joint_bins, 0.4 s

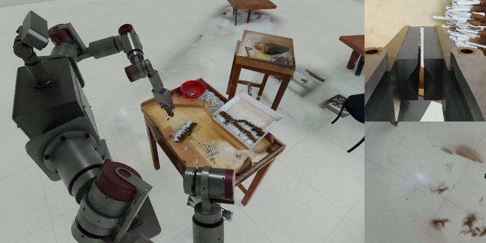R joints 135 -27 -87 -122 83 131 12, 312 -474 150, 28 -1 -96, 61 -77 19, 82. L joints -14 92 14 -81 -90 78 -129, 403 93 122, 27 4 -96, 49 -87 10, 2. Camera 96 -659 917, 31 61 -73, 89 -45 0

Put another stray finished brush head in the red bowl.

128 128 128 128 128 128 128 254 128 122 129 132 128 124 141 0
